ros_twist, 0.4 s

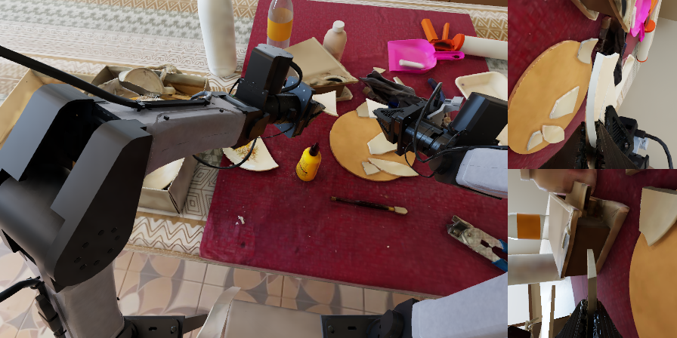R 434 -282 95, 82 41 -39, -28 -30 -91, 6. L 429 -141 120, 41 -78 -48, 42 -31 86, 7. Camera 59 -4 561, 45 0 -89, 0 -100 0

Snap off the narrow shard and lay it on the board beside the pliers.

right_twist: {linear: {x: -0.025, y: -0.139, z: -0.043}, angular: {x: 0.01, y: 0.19, z: 0.15}}
right_gripper: {position: 0.000}
left_twist: {linear: {x: -0.006, y: -0.050, z: -0.014}, angular: {x: 0.01, y: -0.03, z: -0.46}}
left_gripper: {position: 0.000}
